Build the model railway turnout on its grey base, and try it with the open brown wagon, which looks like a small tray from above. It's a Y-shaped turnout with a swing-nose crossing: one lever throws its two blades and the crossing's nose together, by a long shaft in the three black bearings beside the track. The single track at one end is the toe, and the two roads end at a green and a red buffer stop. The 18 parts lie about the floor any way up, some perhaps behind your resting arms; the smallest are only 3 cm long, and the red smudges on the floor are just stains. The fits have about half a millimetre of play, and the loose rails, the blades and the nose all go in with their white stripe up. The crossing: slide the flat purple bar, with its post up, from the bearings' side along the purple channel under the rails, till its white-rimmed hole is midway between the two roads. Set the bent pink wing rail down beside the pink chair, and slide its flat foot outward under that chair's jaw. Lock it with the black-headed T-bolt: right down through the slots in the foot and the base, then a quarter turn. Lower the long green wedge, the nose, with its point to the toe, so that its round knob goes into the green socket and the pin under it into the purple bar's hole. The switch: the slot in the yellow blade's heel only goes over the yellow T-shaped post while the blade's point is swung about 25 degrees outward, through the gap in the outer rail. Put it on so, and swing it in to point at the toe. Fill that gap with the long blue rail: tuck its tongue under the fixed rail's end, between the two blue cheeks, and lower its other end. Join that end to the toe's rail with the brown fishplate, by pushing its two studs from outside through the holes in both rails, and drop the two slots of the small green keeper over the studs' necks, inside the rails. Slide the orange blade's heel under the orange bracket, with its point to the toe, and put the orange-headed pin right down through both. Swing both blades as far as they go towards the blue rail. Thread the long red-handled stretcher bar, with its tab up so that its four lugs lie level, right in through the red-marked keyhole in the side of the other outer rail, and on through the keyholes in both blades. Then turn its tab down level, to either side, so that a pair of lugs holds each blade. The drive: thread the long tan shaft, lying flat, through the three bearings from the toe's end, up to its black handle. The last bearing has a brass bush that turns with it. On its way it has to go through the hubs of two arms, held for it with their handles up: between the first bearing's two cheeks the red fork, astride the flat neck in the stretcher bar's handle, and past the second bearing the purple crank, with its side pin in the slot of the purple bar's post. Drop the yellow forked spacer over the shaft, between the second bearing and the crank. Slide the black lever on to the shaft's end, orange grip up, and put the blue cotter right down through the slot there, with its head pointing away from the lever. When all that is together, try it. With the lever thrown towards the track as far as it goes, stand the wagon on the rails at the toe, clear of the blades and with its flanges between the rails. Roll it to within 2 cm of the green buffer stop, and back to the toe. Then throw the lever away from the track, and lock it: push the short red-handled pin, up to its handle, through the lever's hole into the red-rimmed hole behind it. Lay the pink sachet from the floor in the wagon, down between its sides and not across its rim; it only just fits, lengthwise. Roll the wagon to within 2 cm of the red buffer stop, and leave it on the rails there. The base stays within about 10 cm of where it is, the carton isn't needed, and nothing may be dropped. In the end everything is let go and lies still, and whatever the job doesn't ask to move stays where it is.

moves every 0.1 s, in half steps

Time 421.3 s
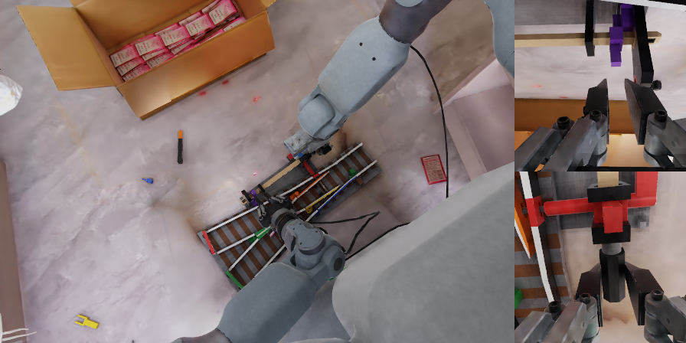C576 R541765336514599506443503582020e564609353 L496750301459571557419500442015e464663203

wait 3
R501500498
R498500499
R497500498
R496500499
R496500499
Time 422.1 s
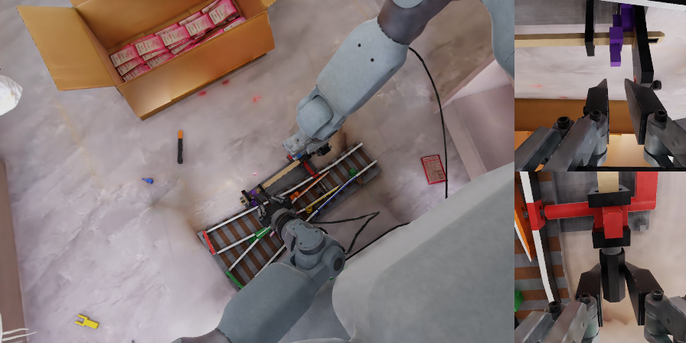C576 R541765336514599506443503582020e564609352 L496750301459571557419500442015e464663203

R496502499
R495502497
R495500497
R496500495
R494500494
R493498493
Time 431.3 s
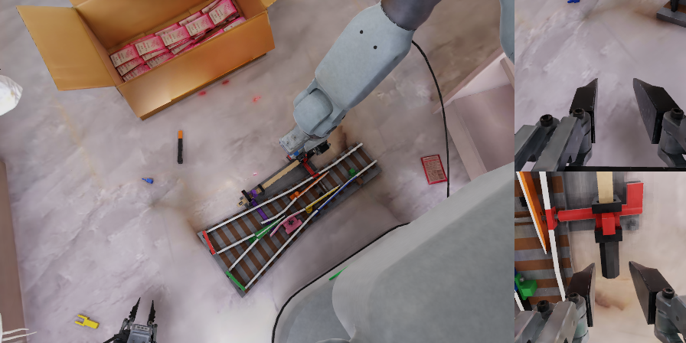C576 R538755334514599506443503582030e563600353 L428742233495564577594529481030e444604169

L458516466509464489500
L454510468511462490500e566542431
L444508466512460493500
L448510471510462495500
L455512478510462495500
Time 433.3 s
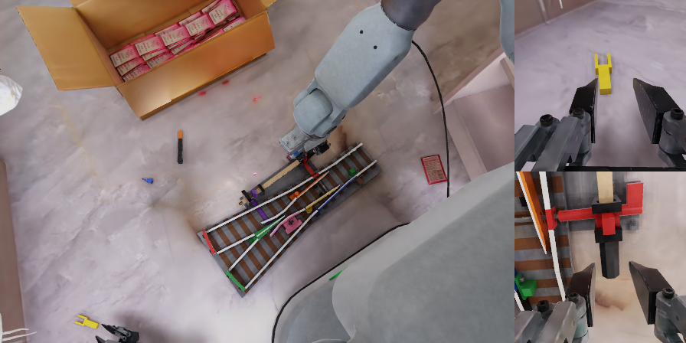C576 R538755334514599506443503582030e563600353 L394760213420550533538501592030e491646154

L479520503502494501500e516532523
L483516496502494501500
L484510499500496500500
L487510501500496500500
L489510502502496501500
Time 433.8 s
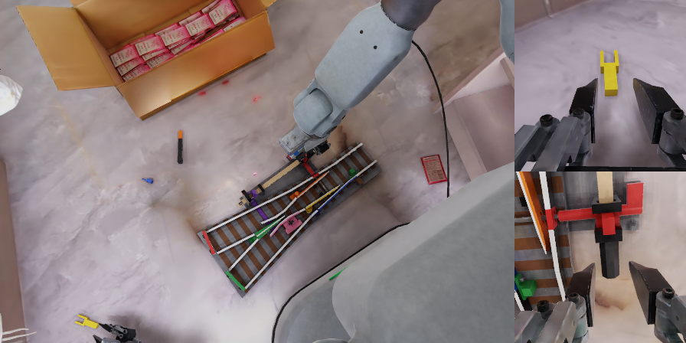C576 R538755334514599506443503582030e563600353 L391764213418550529534501594030e492651158

L489512502502496501500
L492510502
L493504503
Le509506504
Le509506504
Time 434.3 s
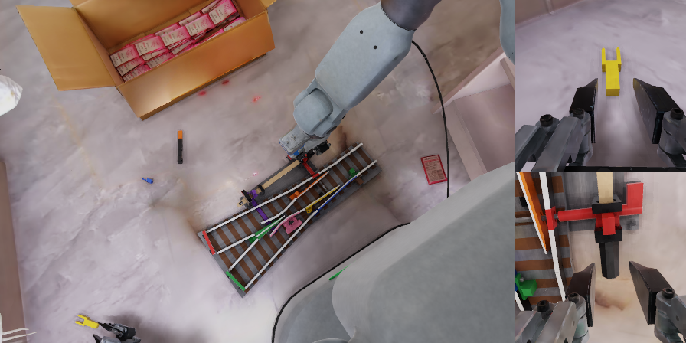C576 R538755334514599506443503582030e563600353 L390766213418550528533501594030e493654160

hold
L496498502
hold
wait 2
L492510502
L486522503
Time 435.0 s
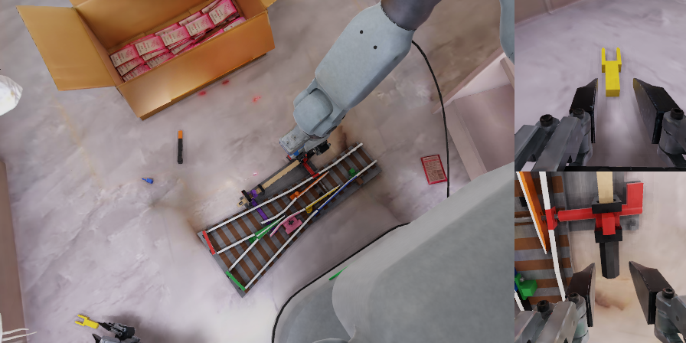C576 R538755334514599506443503582030e563600353 L389767213418549529533500594030e493655161

L489518502
L493518503
L493518503
L492520502
L494512501
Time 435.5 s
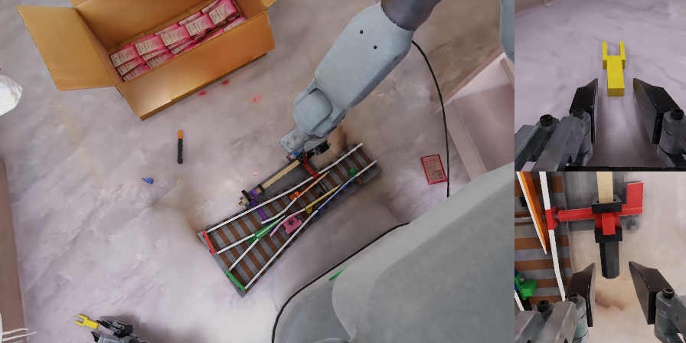C576 R538755334514599506443503582030e563600353 L386771214418549528533501594030e492659166

L494510501
L494510506
L495508504e508512513
L495508504e508514513
L491510499
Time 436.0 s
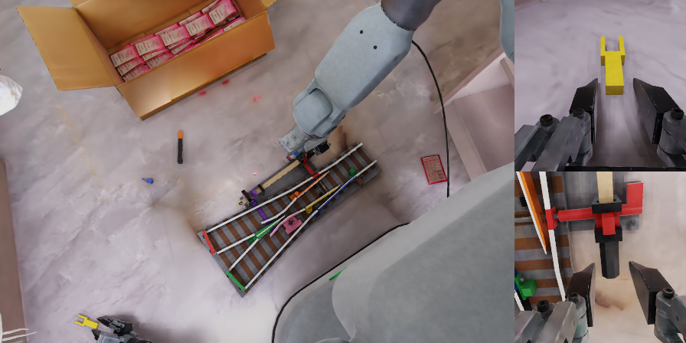C576 R538755334514599506443503582030e563600353 L385773215418550529533501594030e493661168

L490506501
L496502499
hold
hold
hold
L500500500500500500471
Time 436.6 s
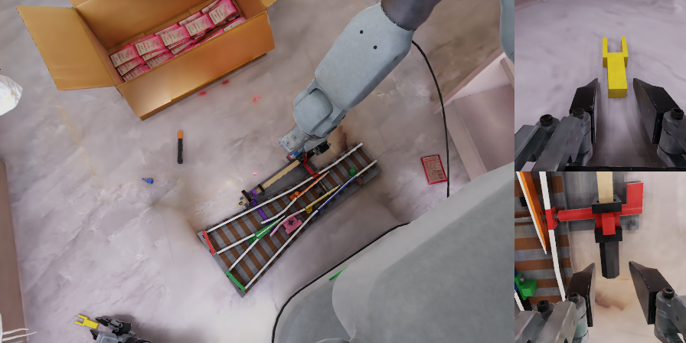C576 R538755334514599506443503582030e563600353 L384774215418549528533501594025e492662170

L500500500500500500471
L500500500500500500481
L500500500500500500488
L500500500500500500488
L500500500500500500488
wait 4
R517496511 L502496530499508502490
R532492521 L506492561498516503490
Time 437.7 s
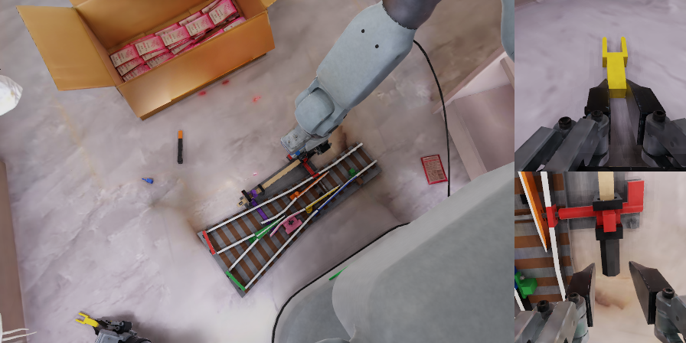C576 R540755335514599506442503582030e564599354 L385774217418549531536502593014e492662170

R543490530 L505488580497520505490
R530492520 L500488562499514504490
R530492517 L501486560499514504490
R533490519e511478505 L505486570498518506490
R542490527e515474507 L506482583498520506490
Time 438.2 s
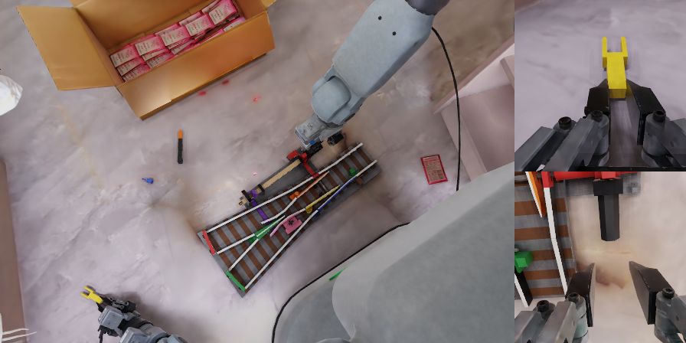C576 R548753340513599506442503582030e568595356 L386772233422547541549506587014e489663172

R532492521 L503484562499514504490
R517496511 L506484561498514506490e499506509
L510484569497518508490e498506511
L513480580500520507490
L507484559499514504490
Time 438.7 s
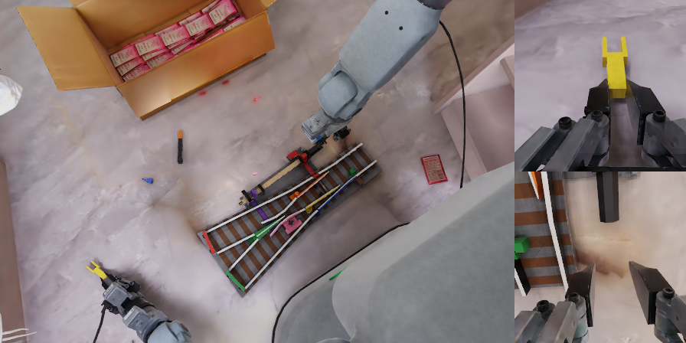C576 R550752342514599507443503582030e569593356 L389769249426544551561511579014e487664175

L510482559499514504490
L513480568498518506490
L517476580499522509490
L511480557498516506490
L513480556498514506490
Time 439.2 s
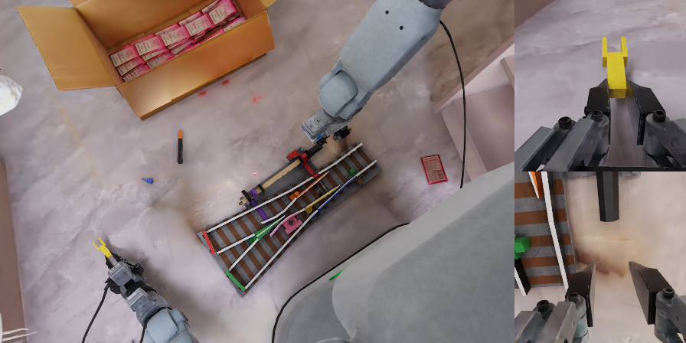C576 R551752343514599506443503582030e569593357 L392766263432542560571516569014e485664177

L518478564499518509490e498504511
L525474578499522509490e496506514
L514480555500514507490
L516478556500514507490
L523478563499518509490
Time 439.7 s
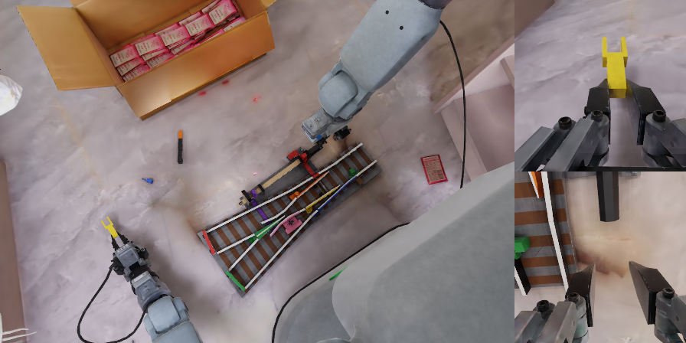C576 R551752343514599506443503582030e569593357 L397762277439539569579522557014e483665179

L529474573498522511490
L519478555499516509490
L521478552499516509490
L528476559500520512490
L532470571500522512490
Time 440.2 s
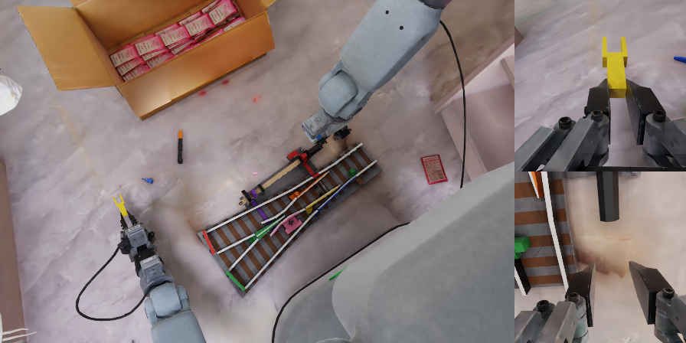C576 R551752343514599506443503582030e569593357 L404757291448535578585531543014e481665182

L521476552500514507490
L523476549499516509490
L532476557498520513490
L537470567500522514490e493504515
L526476548502514508490
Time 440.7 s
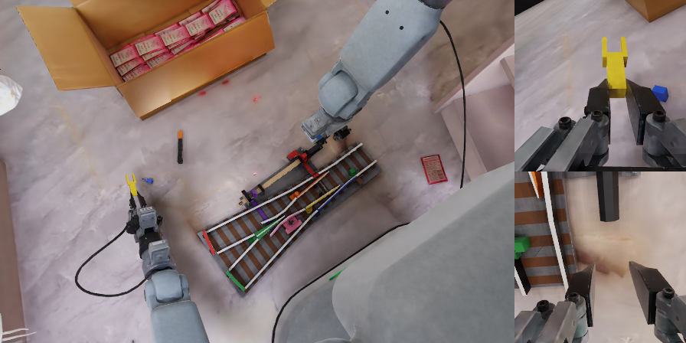C576 R551752343514599506443503582030e569593357 L411753304457532584587540529014e478665185

L528476545500514507490
L537474553498520513490
L545468563499524516490
L546468561499524516490
L548468558501524517490
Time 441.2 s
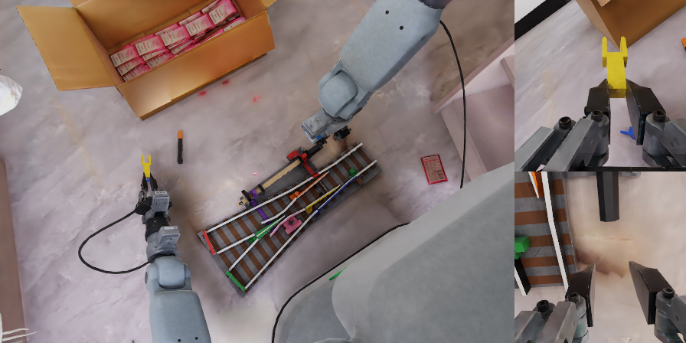C576 R551752343514599506443503582030e569593357 L421748317470530590585550512014e475665188

L544468553502522516490
L547470552500522514490
L549468553500524519490
L548470548501522517490
L548472543501522517490
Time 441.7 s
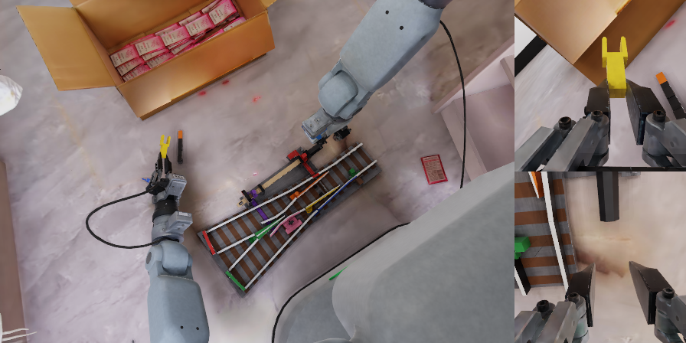C576 R551752343514599506443503582030e569593357 L433742328484527595578563496014e472664191

L555472543500524519490
L547474538502520516490e496502509
L548472536502522516490e498502511
L556472539501524520490
L545472534502520516490
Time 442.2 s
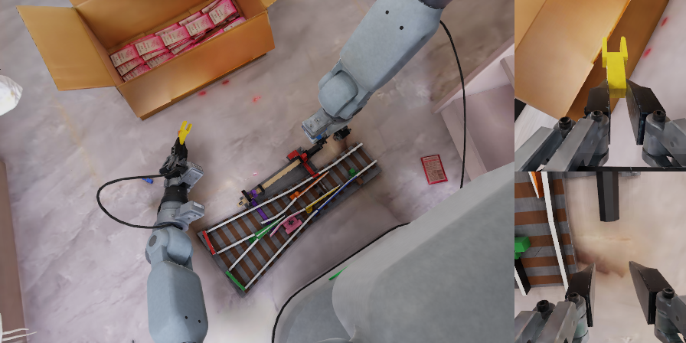C576 R551752343514599506443503582030e569593357 L446737337498526597564574481014e470664194

L550476530502520516490
L557476530502526523490
L546476525502520516490
L545476522504520517490
L558480521504526524490
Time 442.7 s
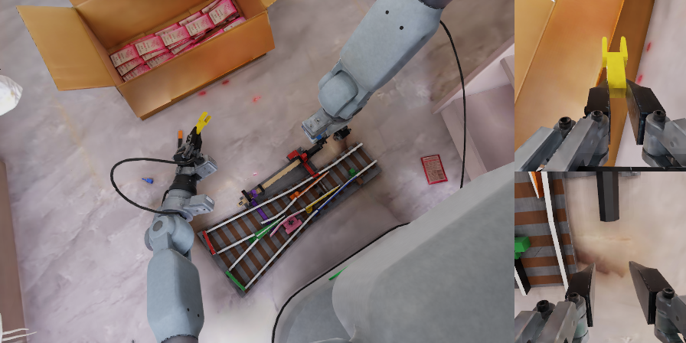C576 R551752343514599506443503582030e569593357 L458733343513527596546584471014e467663197

L544482517503518514490
L536482514503514514490
L541486510501518517490
L543482514503518514490
L527486510503512509490
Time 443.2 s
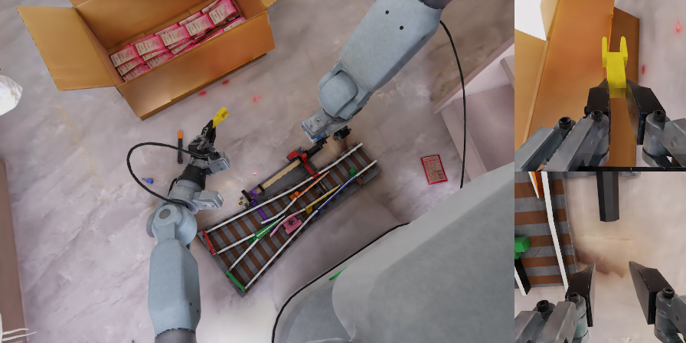C576 R551752343514599506443503582030e569593357 L468731346523528593530589466014e465662199

L523490505502510508490
L524492504502510508490
L521490504503510509490
L519490503502508508490
L518490502501508506490
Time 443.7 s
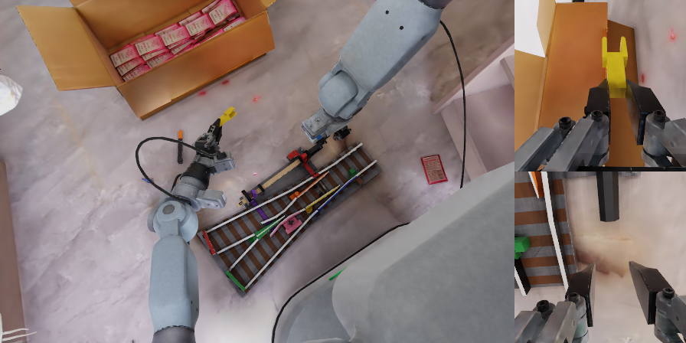C576 R551752343514599506443503582030e569593357 L472730346528529592521591465014e464662200

L518490505503508507490
L517492504503508507490
L513492502501506506490
L508492503
L503494502
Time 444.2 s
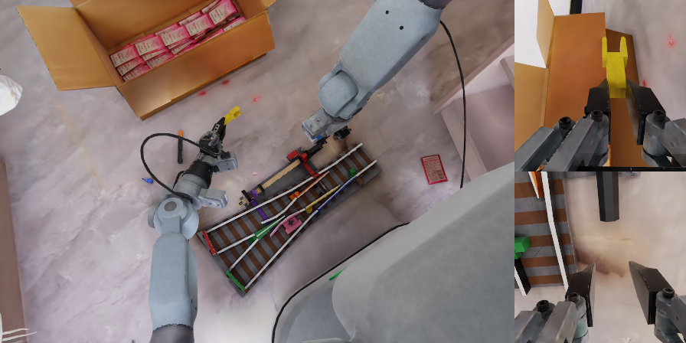C576 R551752343514599506443503582030e569593357 L475729347530529591516592465014e463661201

L503496502
L503496499
L502496501
L502496501
L502496501
L503496499
L503496499
L502496501
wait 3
L526494500502512511490
L550492499504524524490
L559490500506530528490
L558490499507530526490
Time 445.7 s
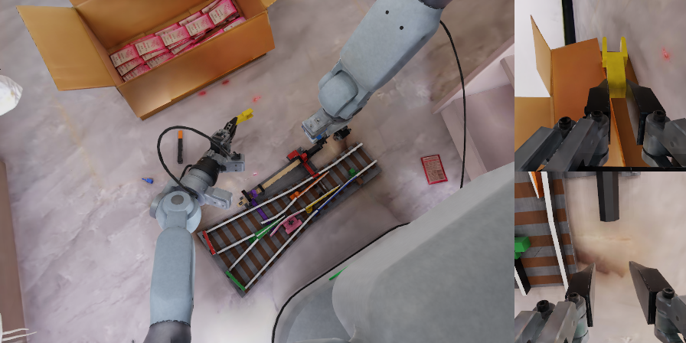C576 R551752343514599506443503582030e569593357 L484729346540533586495594466014e461660202

L552494493504528527490
L550496489504528527490
L548498488507528526490
L546500487507528526490
L543502482506530528490
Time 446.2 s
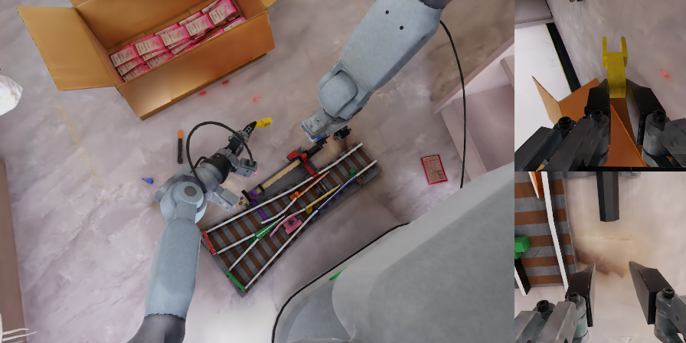C576 R551752343514599506443503582030e569593357 L496730343551541576464590476014e457657205

L541500481506530528490e474478514
L536504478509528527490
L535506475509528527490
L530510472507528526490
L528506475507530526490
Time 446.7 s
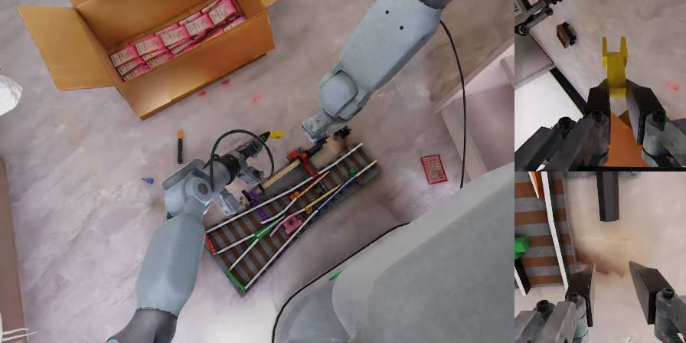C576 R551752343514599506443503582030e569593357 L504732337557551564438578494014e452653208

L523508472507530526490
L521508471507528526490
L517512470507528526490
L515510469510530525490e477474514
L509512468510530525490e475472512
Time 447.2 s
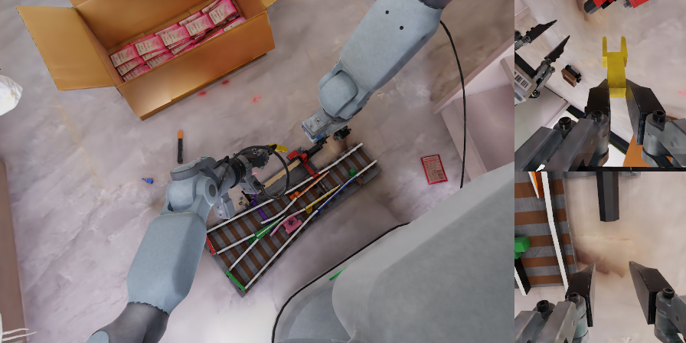C576 R551752343514599506443503582030e569593357 L508736329559561553422560518014e447648210

L506514466507528526490
L506512466507528526490
L505512467509530527490
L500512467508530524490
L498510466508530524490
